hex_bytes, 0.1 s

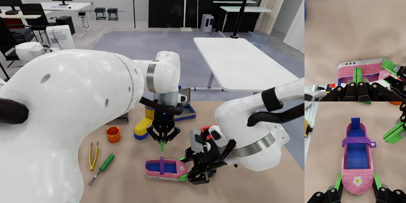R 111 576 334, -72 70 4, 4 -1 100, 59. L 44 534 404, -2 91 -42, 100 1 -4, 0. Camera 599, 1 61 79, 100 -1 0

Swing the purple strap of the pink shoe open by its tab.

800800800800800800C8480D8028317FC7BA804FFD
